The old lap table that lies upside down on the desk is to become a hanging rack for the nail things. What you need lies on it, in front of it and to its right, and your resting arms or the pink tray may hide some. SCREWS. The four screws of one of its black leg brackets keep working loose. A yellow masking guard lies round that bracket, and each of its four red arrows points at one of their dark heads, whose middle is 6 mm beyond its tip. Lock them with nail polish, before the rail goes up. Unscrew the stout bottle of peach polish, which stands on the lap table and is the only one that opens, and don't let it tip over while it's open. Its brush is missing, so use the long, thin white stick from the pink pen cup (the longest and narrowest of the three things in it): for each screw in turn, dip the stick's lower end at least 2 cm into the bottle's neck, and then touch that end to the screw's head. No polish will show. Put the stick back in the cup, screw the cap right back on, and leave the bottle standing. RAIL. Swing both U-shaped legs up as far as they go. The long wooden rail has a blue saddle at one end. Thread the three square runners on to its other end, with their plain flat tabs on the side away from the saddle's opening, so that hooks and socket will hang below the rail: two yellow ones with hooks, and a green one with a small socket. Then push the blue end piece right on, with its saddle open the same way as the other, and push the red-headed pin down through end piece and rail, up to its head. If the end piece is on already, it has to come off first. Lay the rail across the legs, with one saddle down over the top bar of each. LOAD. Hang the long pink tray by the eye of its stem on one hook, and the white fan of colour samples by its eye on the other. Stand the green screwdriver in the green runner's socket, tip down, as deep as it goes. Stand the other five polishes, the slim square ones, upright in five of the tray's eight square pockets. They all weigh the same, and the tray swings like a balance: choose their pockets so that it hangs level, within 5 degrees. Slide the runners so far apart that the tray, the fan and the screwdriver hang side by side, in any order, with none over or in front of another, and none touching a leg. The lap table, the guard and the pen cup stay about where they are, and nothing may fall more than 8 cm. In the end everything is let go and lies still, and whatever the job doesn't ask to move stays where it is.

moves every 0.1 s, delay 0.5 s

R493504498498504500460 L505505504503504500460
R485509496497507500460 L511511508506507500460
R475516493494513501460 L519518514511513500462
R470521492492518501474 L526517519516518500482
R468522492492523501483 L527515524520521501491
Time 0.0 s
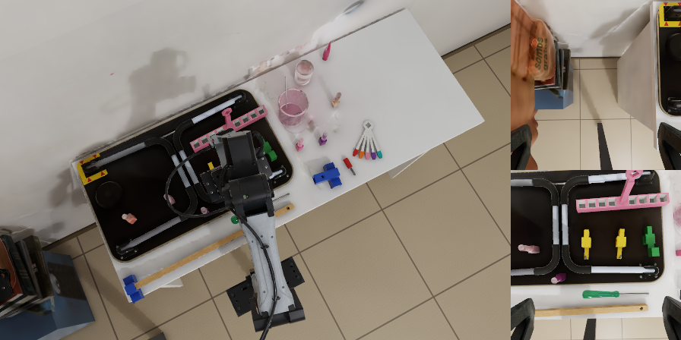C575 R483741312478589540590502544098 L351741249479588542589500545098

R469523494491527501495 L526512527522522502500
R469524495491529501500 L525512529523523502500
R469524495491531501500 L525510529523523502500
R481518497494524500500 L518502524519518502500
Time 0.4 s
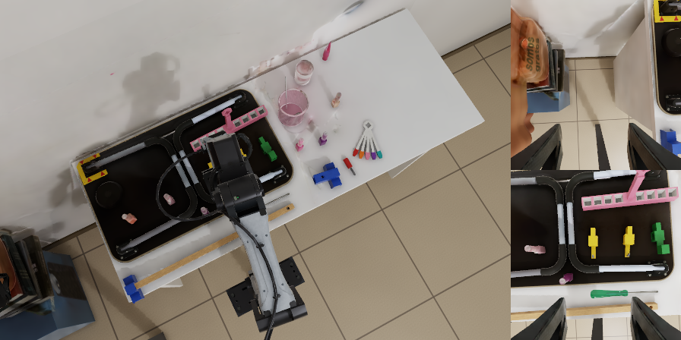C575 R474746309480591537592505538035 L356750251486586549593495536043

R481517496494524500500 L519500523519518502500
R478517494493525500500 L521502523520519503500
R481514495495520500500 L520502518516516502500
R477515494494521500500 L521503518517517502500
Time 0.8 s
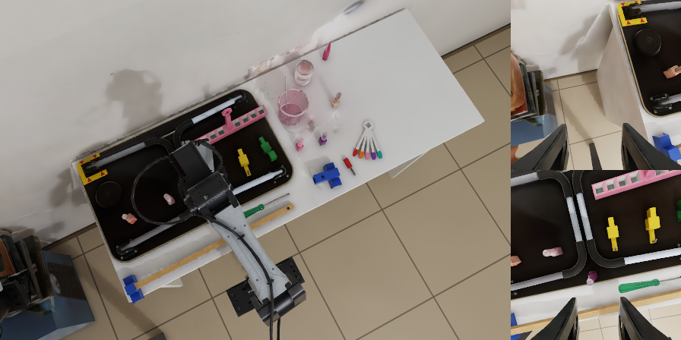C575 R463752307486594531598508520032 L363758255495578562598490520042

R476514493494523500500 L521503521520519502500
R480510494495519500500 L519503516516516502500
R478515492494519499500 L521503517517517501500
R477516491493522499500 L522501520519518502500
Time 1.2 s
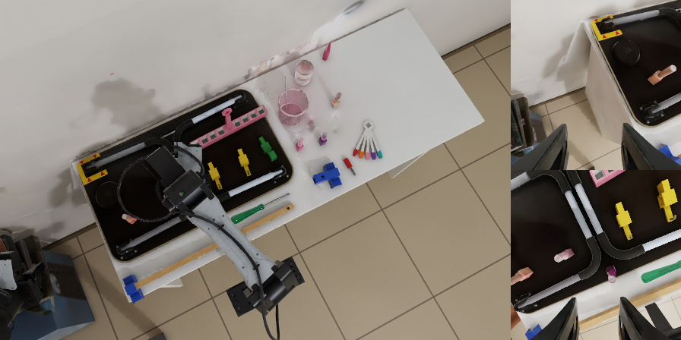C575 R454759305492596525600509498032 L368763260506568573599488503042

R479512492494518499500 L521502516517516502500
R475516490493519499500 L522503516517517502500
R474517488492520499500 L522502518519517502500
R477514488492518499500 L519503515516516501500
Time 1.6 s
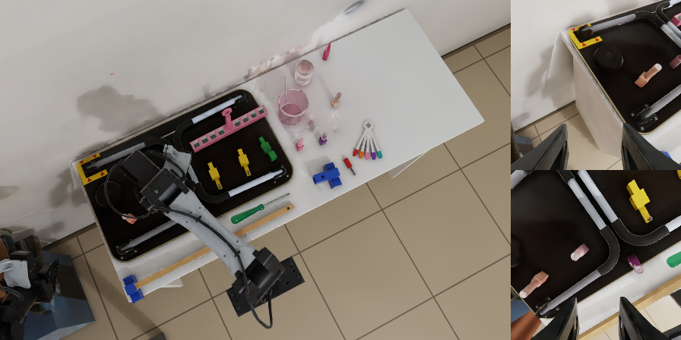C575 R446763303494598521597510480032 L373768265516559579599489488042

R475517486491519499500 L520505515515516501500
R475518485490520498500 L520502516517516502500
R479515486491517498500 L519502513516514502500
R477518484491517498500 L519503512515514501500
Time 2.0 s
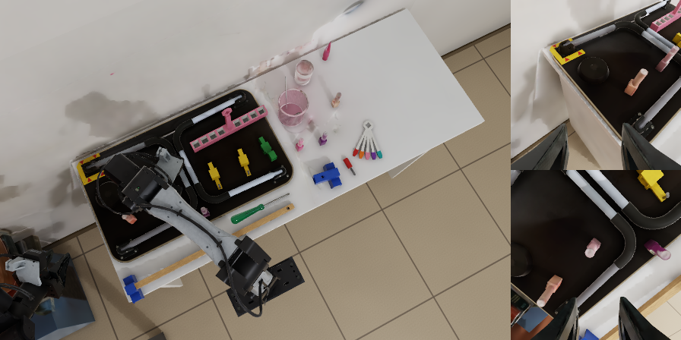C575 R437767302496598518593510465032 L378771268525550583597491476042

R476519483490518497500 L518501513516514502500
R479516485492516497500 L517500511514513502500
R476519484492514497500 L518502510514513501500
R476521483493512496500 L518501510515514501500
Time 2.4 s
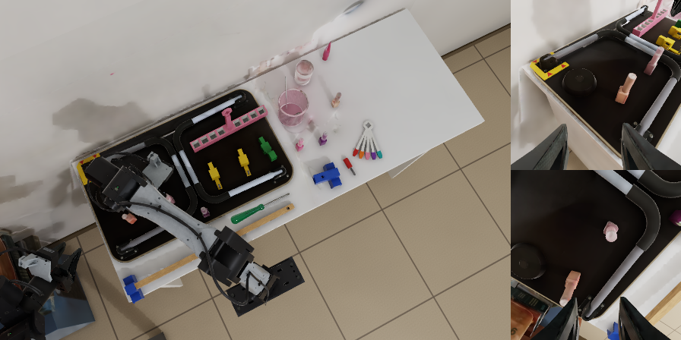C575 R426773300496599511586509450032 L383777272536542583593492463042

R480516486494509496500 L516501508513512501500
R483516486495507496500 L518503508513512501500
R488514487496505495500 L520502509515512501500
R494509490497504495500 L522506511513511501500
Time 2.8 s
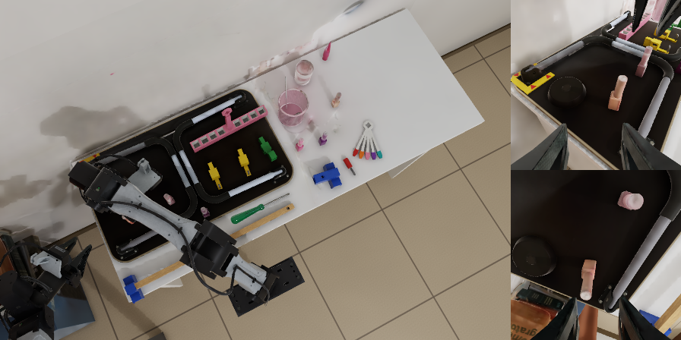C575 R417778297496600505578506438032 L387781275544534583589497454042

R500507491497502495500 L520506509510509500500
R507505492497502494500 L516500509510507501500
R509504493497501494500 L513498507509505501500
R509504493497501494500 L510498504506504500500
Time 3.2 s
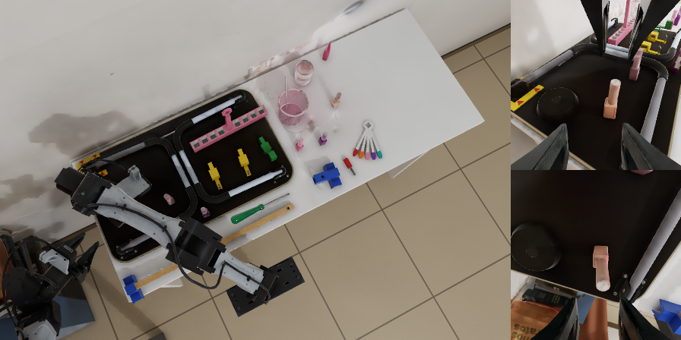C575 R408782295495600502573505432032 L392785278552527581584502445042

R509504493497500494500 L509499502504503500500
R508504494498500495500 L507501502503502499500
R506503495498500496500 L508504502
R503502497 L508507502
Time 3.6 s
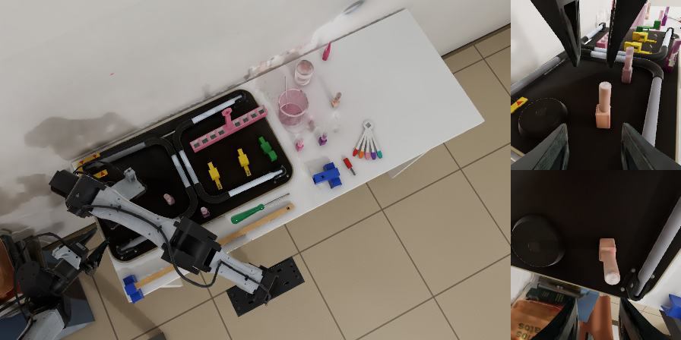C575 R406783294495600502572505431032 L397788282558522579580506440042

R502501499 L507506503501501500500
R500501500 L505504502
L503502501
hold
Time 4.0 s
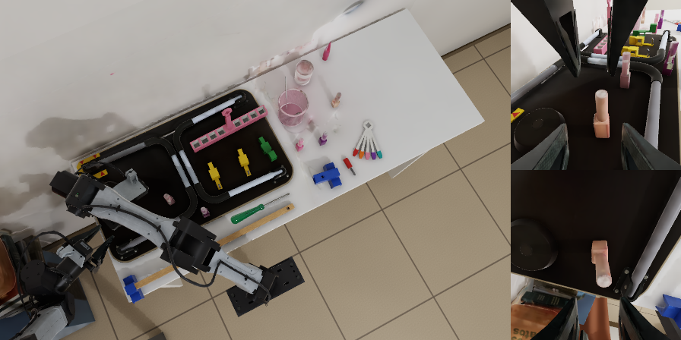C575 R408784293499600500572501431032 L399789283559520578578508438042

hold
hold
L501502499
L501502499
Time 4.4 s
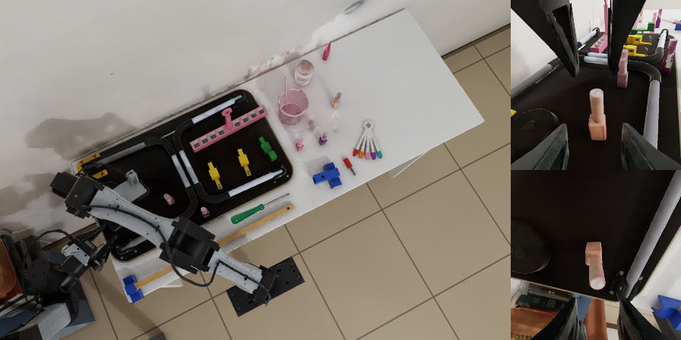C575 R409784292500600499572499431032 L400790283560519578578508438042

L501502499
hold
hold
hold
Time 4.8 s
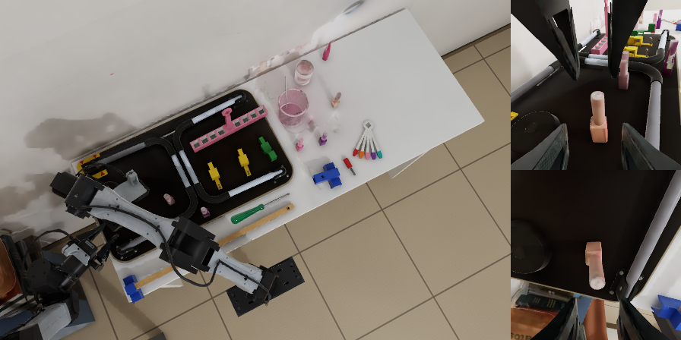C575 R409784292500600499572499431032 L401790284560519578578509438042

hold
R499508500
R498515500501499500500
R499521500
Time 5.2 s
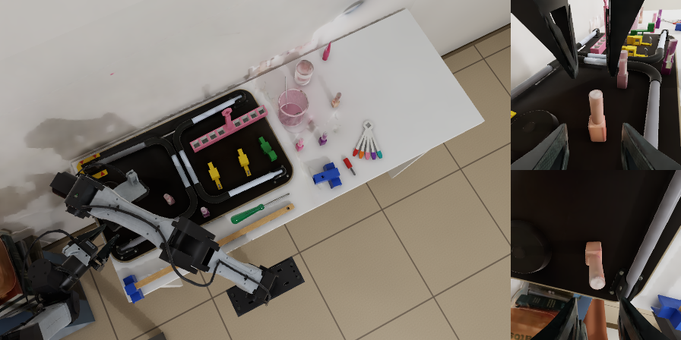C575 R409784292500600499572499431032 L401790283560519578578508438042

R499515500
R498511502
R498509502
R499509502
R501509501
R500508501
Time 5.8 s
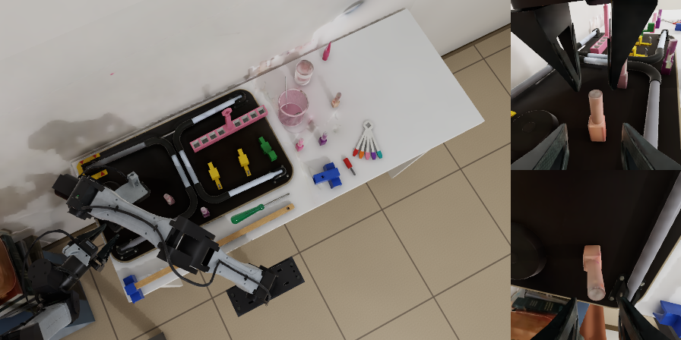C575 R409790292502600499572498431032 L401790283560519578578508438042

R501508501
R500506501
R500503501
hold
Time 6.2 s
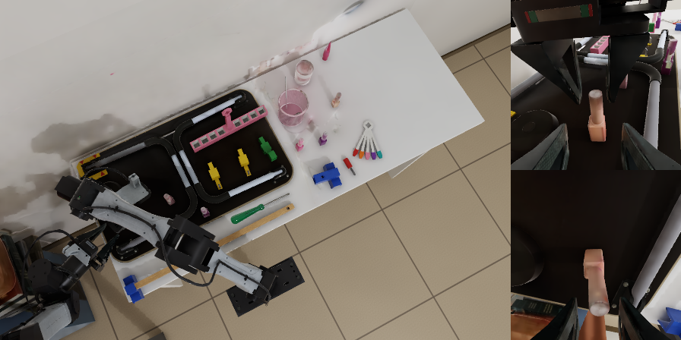C575 R408793292501600499572498431032 L401790283560519578578508438042

hold
R502499500
R503498500
R502497501
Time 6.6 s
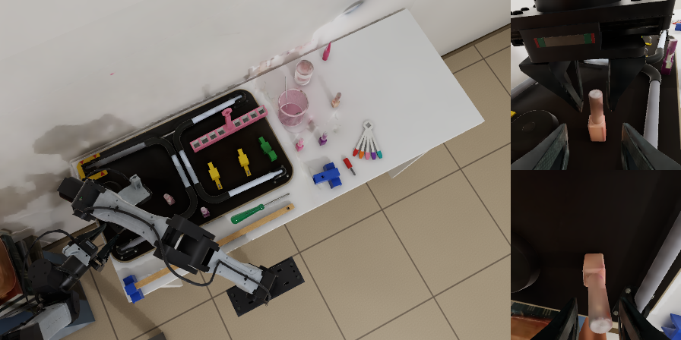C575 R408796292501600499572499431032 L401790283560519578578508438042

R501495501
R500494502
R500494502
R500495501
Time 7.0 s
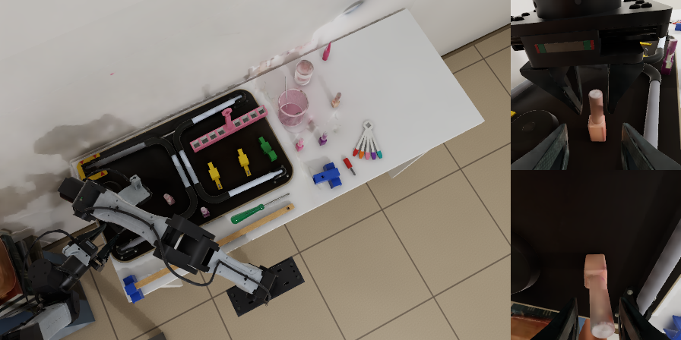C575 R408797292501600499572498431032 L401790283560519578578508438042

R500498501
hold
hold
hold
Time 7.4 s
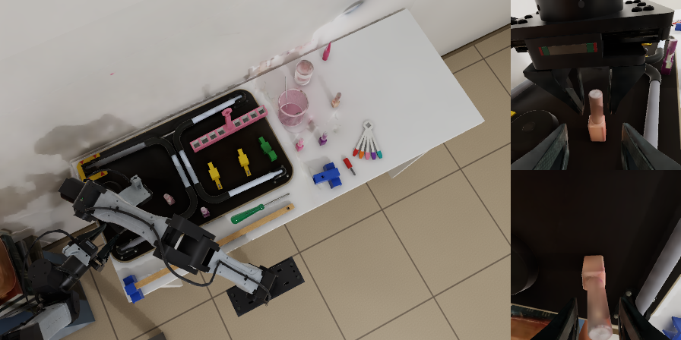C575 R408796292501600499572499431032 L401790283560519578578508438042

R500500500500500500495
R500501500500500500495
R500501500500500500490
R500501500500500500490
R500500500500500500490
R500500500500500500490
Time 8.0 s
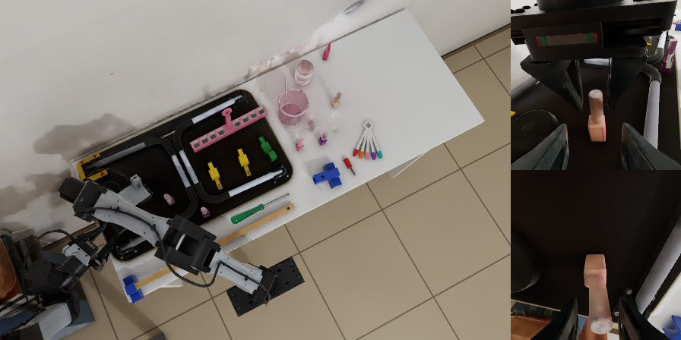C575 R408795292500600500572500431030 L401790283560519578578508438042

R500500500500500500492
R500500500500500500492
R500500500500500500495
R500500500500500500495
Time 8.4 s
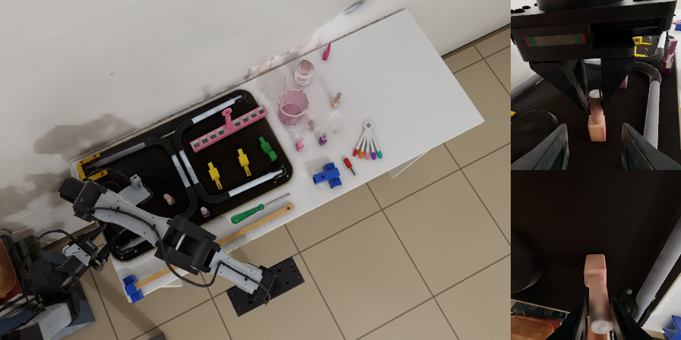C575 R408795292500600500572500431016 L401790283560519578578508438042

R501490500500500500505
R501480500
R504476498499498503500
R507476496497497505500
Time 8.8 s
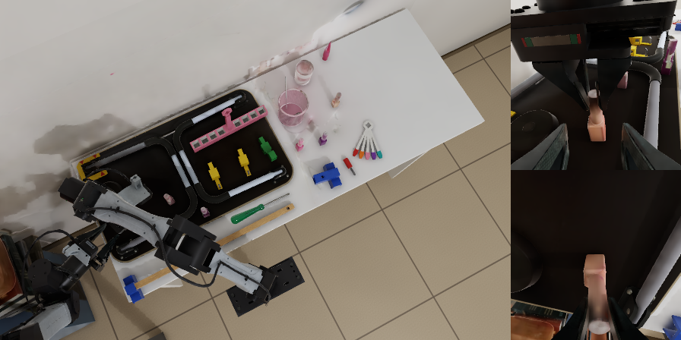C575 R408795292500600500572500431015 L401790283560519578578508438042

R513479492495496507500
R515479490493495510500
R513480492492495511500
R508481495493495513500
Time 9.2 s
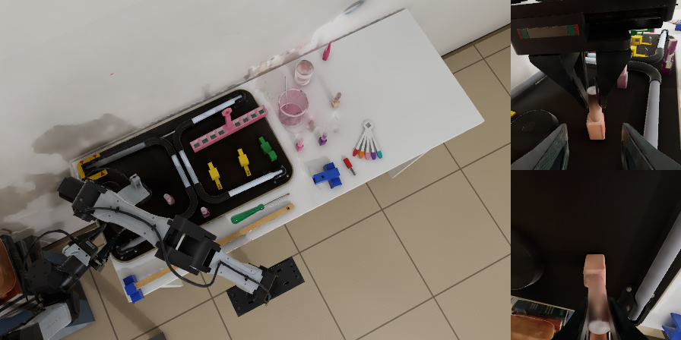C575 R408791293498600501573502432015 L401790283560519578578508438042

R503485496494495512500
R501490495494496510500
R498494498496497507500
R497497500497498505500
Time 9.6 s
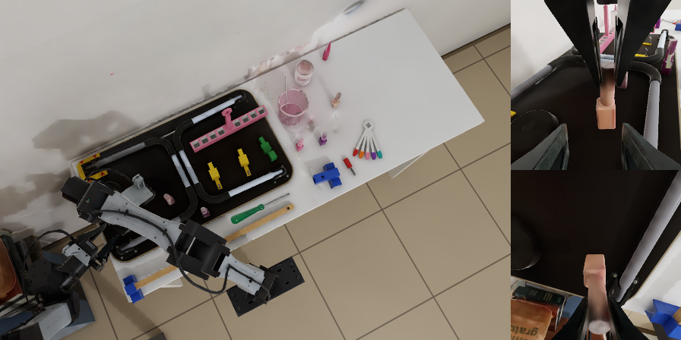C575 R413785289491600497576505435015 L401790283560519578578508438042

R497498501497499504500
R498499501497500503500
R498498501498500503500
R498498501
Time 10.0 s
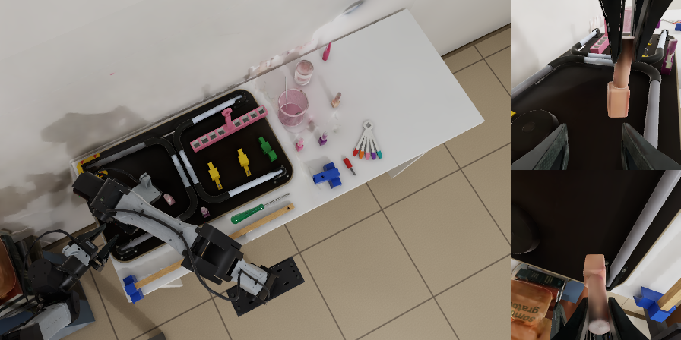C575 R415782288484598493578508437015 L401790283560519578578508438042

R498499501
R499498501
hold
hold
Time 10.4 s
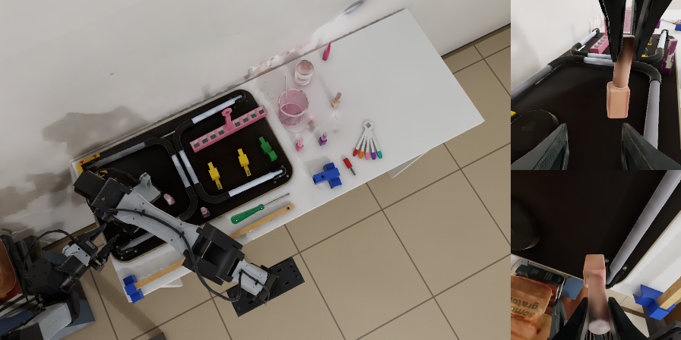C575 R414782288483598492578509438015 L401790283560519578578508438042

hold
hold
hold
L511503502500500500494
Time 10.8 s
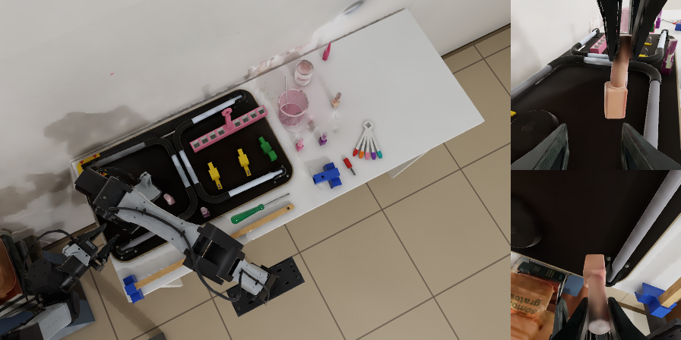C575 R414781288481598491578510438015 L401790283560519578578508438042

L520506504500500500494
L524507506
L518504507
L506499507503496500500
L502497509503496500500
L501497511503497500500
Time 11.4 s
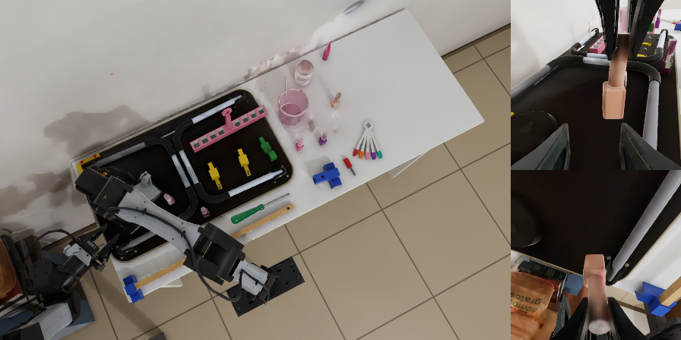C575 R414781288481598491578510438015 L404792283561520576577508436037

L503497512502497500500
L504495513502498500500
L503493514503498500500
L501494515503498500500
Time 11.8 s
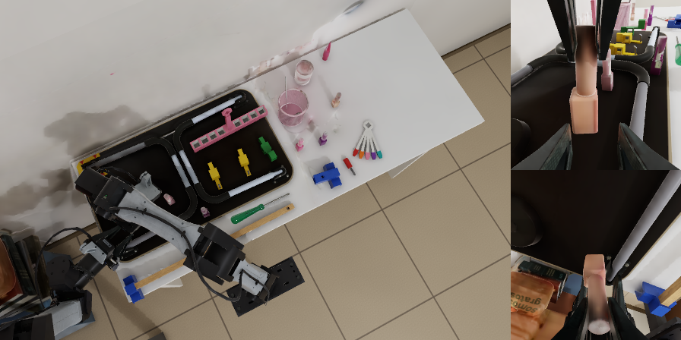C575 R414781288481598491578510438015 L410794284562520576577508436037

L502496514503498500500
L501495512503498500500
L500493509503499500500
L498492508503499500500
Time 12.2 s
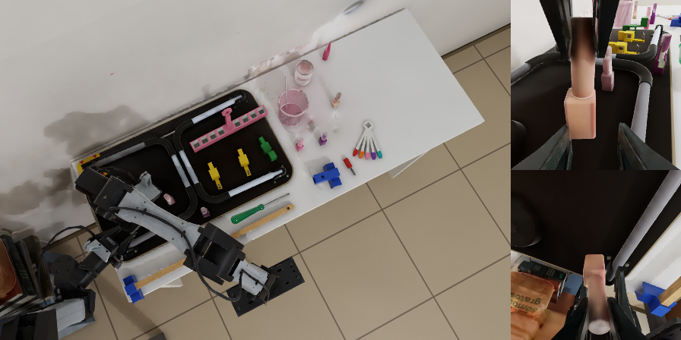C575 R414781288481598491578510438015 L412795286561521576577507437037

L497492507503499500500
L498492506503499499500
L498493506503499499500
L498494505
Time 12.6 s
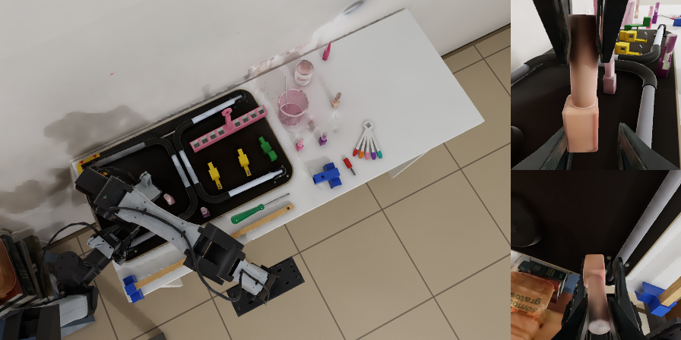C575 R414781288481598491578510438015 L413796288561521577577507437037

L498496504
L499498502
hold
hold
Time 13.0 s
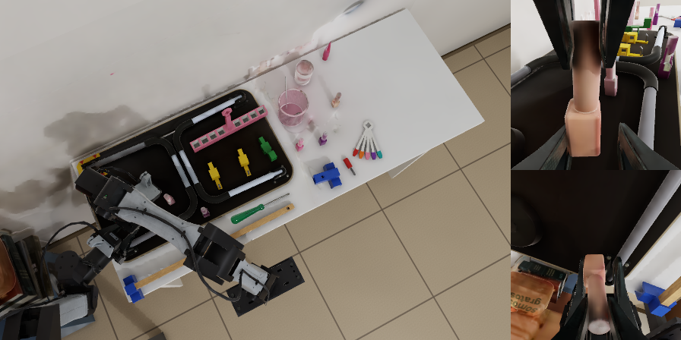C575 R414781288481598491578510438015 L413795289561520577577508437037

hold
hold
L500500500500500501491
L500500500500500500491
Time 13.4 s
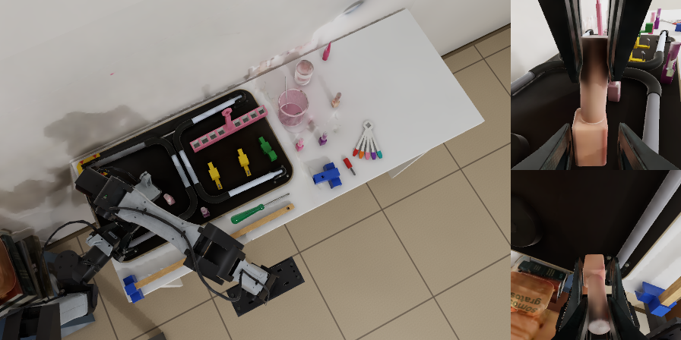C575 R414781288481598491578510438015 L413794290560518578578509438037

L500500500500500500482
L500500500500500500482
L500500500500500500485
L500500499500500500487
L500500499500500500492
